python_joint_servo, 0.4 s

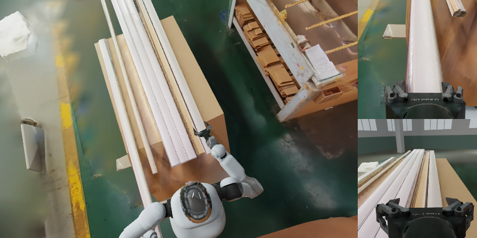R joints -75 55 20 126 39 -35 18, 535 -209 243, 94 17 -31, 18 -98 0, 102. L joints -15 24 158 -121 -42 -36 -40, 53 365 -5, 65 4 -76, 6 -100 0, 77. Camera -1 15 1750, 38 -5 -92, -28 -96 -6
right.servo_j([-1.306, 0.964, 0.356, 2.196, 0.675, -0.603, 0.309])
right.gripper.move(0.102)
left.servo_j([-0.259, 0.423, 2.755, -2.114, -0.740, -0.625, -0.698])
left.gripper.move(0.077)

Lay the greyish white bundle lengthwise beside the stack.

left.servo_j([-0.226, 0.406, 2.731, -2.127, -0.737, -0.630, -0.708])
left.gripper.move(0.036)
